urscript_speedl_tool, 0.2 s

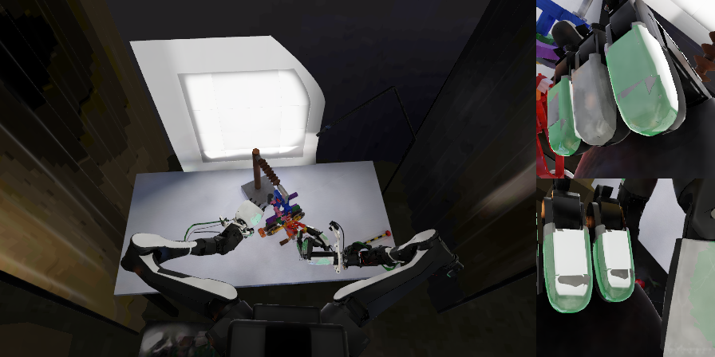R 132 1058 484, -43 49 76, 87 -1 50, 13, tips 45 96 72, 49 57 76, 24 79 11, 36 79 -5, 51 78 -21. L -55 1142 567, 39 90 17, 44 -35 83, 57, tips 19 -117 70, 20 -32 73, 16 -78 7, 32 -76 -5, 50 -74 -17. Camera 1306, 0 83 56, 100 0 0

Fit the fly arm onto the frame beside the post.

speedl(in_tool([-0.005, 0.002, 0.028, 0.00, 0.00, 0.00]), a=5) # right
rq_move(255) # right
set_thumb([0.000, 0.000, 0.000]) # right
set_index([0.000, 0.000, 0.000]) # right
set_middle([0.000, 0.000, 0.000]) # right
set_ring([0.000, 0.000, 0.000]) # right
set_little([0.000, 0.000, 0.000]) # right
speedl(in_tool([0.000, 0.000, 0.000, 0.00, 0.00, 0.00]), a=5) # left
rq_move(112) # left
set_thumb([0.000, 0.000, 0.000]) # left
set_index([0.000, 0.000, 0.000]) # left
set_middle([0.000, 0.000, 0.000]) # left
set_ring([0.000, 0.000, 0.000]) # left
set_little([0.000, 0.000, 0.000]) # left
